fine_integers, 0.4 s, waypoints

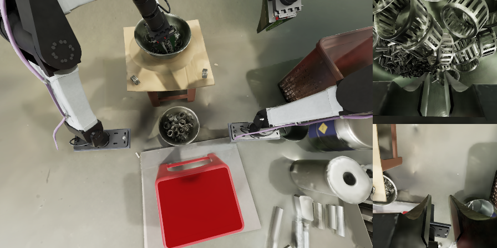R 304 -287 408, 43 9 -90, 21 -98 0, 28. L 325 25 295, 8 -29 -95, 29 -91 30, 23. Camera -94 7 740, 25 -6 -97, -7 -100 4
30399,-28658,40774,-29962,-3260,-7009,2766,32451,2545,29508,28065,4413,521,2317

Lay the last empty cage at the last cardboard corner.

30396,-28656,40777,-29961,-3272,-7012,2763,32607,2520,29658,28027,4421,580,2011
